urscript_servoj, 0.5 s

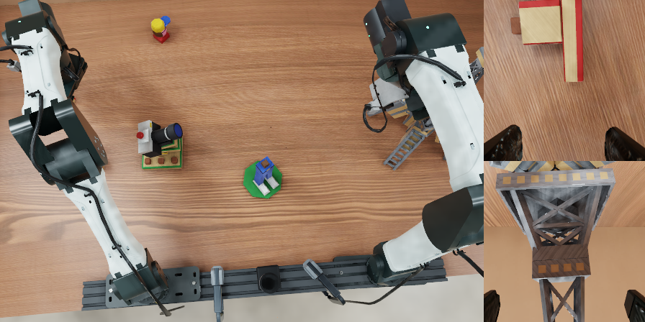R joints 9 98 97 -88 47 -87, 319 -332 247, 12 -71 -70, 99 10 6, 82. L joints 18 140 127 -72 -9 -53, 460 436 79, 4 21 -98, 95 -30 -2, 47. Camera -4 50 883, 31 -1 -95, -7 -100 -1
servoj([0.1557, 1.7056, 1.6920, -1.5404, 0.8227, -1.5124]) # right
rq_move(33) # right
servoj([0.3159, 2.4418, 2.2127, -1.2487, -0.1649, -0.9208]) # left
rq_move(128) # left

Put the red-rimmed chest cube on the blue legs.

rq_move(34) # right
servoj([0.3329, 2.4984, 2.2777, -1.2238, -0.1919, -0.9657]) # left
rq_move(130) # left
